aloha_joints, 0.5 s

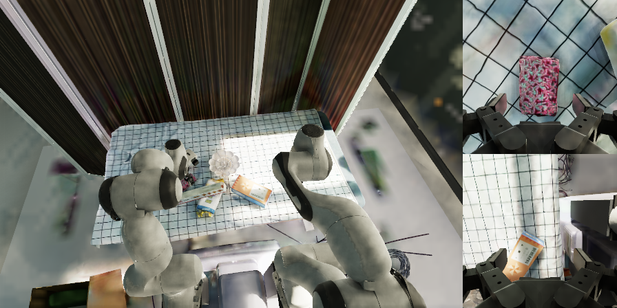R joints -1 -40 -1 -153 0 113 46, 332 -259 299, -1 1 -100, -100 4 1, 85. L joints 4 18 -6 -136 4 154 0, 502 236 49, -1 0 -100, -77 -64 0, 85. Camera -127 25 1241, 54 -4 -84, -8 -100 -1
[0.074, 0.311, -0.097, -2.382, 0.074, 2.682, 0.008, 1.00, -0.012, -0.691, -0.019, -2.674, 0.001, 1.968, 0.797, 1.00]

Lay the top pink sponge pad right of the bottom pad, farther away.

[0.066, 0.367, -0.086, -2.373, 0.085, 2.733, 0.000, 1.00, -0.012, -0.691, -0.019, -2.674, 0.001, 1.968, 0.797, 1.00]
